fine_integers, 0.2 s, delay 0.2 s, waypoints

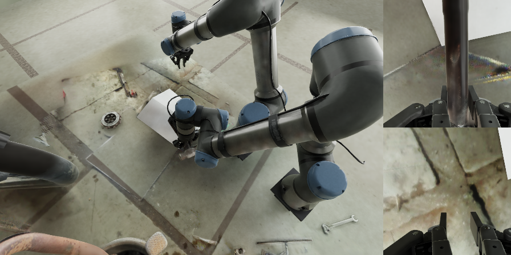R -60 -772 127, 0 1 -100, 98 -18 -1, 30. L 248 -307 111, 1 0 -100, -99 14 -1, 25. Camera 472 21 941, -32 -41 -86, -79 61 0
-5960,-77221,12685,-24105,-20036,10,3004,24824,-30670,11084,-20635,23663,-93,2504

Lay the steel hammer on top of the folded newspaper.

-5948,-77228,12715,-24124,-20017,21,2949,21714,-37767,10701,-22366,22051,-84,0
